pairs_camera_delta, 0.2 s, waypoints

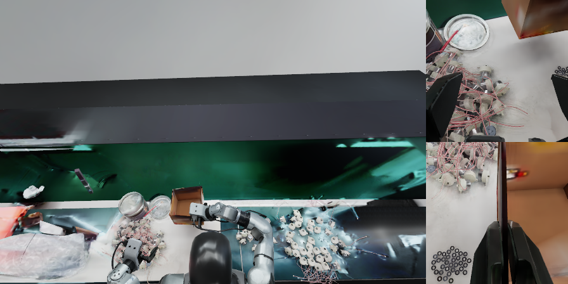R -100 355 880, -77 39 51, 6 -75 66, 4. L -276 431 792, 28 -19 94, 95 21 -24, 82. Camera 1072, -2 -66 -75

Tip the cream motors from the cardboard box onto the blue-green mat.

R: position x=+0 y=+7 z=+9 grip=-4 | L: position x=+0 y=+0 z=+0
